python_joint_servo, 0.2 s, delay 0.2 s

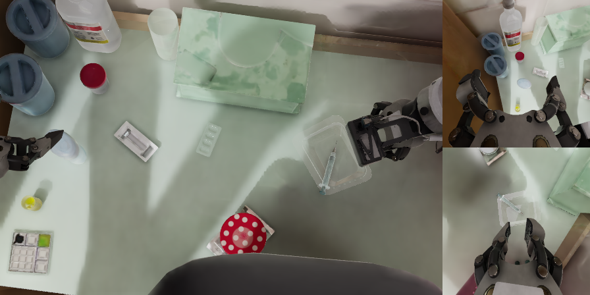R joints 8 -46 -33 -76 -68 -57 -19, 403 -186 116, -21 49 -84, 91 40 1, 31. L joints 108 -80 -123 -132 52 -31 -60, 359 354 234, 79 -20 -58, -26 -96 -3, 121. Camera 189 31 1040, 19 2 -98, 12 -99 0
right.servo_j([0.144, -0.810, -0.584, -1.327, -1.187, -0.993, -0.333])
right.gripper.move(0.031)
left.servo_j([1.881, -1.392, -2.148, -2.303, 0.913, -0.539, -1.053])
left.gripper.move(0.121)

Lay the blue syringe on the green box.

right.servo_j([0.182, -0.990, -0.720, -1.236, -1.530, -0.913, -0.682])
right.gripper.move(0.028)
